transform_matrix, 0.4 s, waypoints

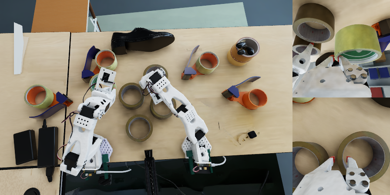R 249 -14 50, 26 14 -95, 48 -88 0, 23. L 199 124 130, 63 -24 -74, 38 93 2, 6. Camera 6 14 696, 26 -3 -96, -5 -100 2
right matrix: 0.839 0.477 0.264 0.249 0.454 -0.879 0.145 -0.014 0.301 -0.002 -0.954 0.050; gripper: 0.023
left matrix: -0.677 0.377 0.633 0.199 0.292 0.926 -0.239 0.124 -0.676 0.023 -0.737 0.130; gripper: 0.006

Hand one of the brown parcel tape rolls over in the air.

right matrix: 0.836 0.477 0.272 0.252 0.452 -0.879 0.151 -0.013 0.311 -0.003 -0.950 0.043; gripper: 0.022
left matrix: -0.680 0.381 0.626 0.199 0.296 0.924 -0.240 0.124 -0.670 0.023 -0.742 0.130; gripper: 0.000
